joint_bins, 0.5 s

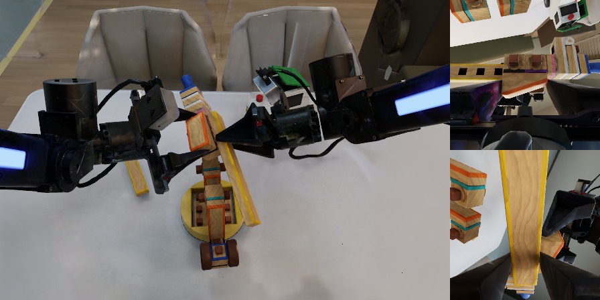R joints 12 103 54 7 -58 25, 361 -16 298, 17 92 -36, -33 40 86, 31. L joints -14 101 46 25 57 44, 368 32 313, 29 -91 -28, 94 21 27, 63. Camera 5 27 702, 64 -7 -76, -11 -99 0

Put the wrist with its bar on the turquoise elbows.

128 129 129 128 128 128 0 128 128 127 130 127 127 254
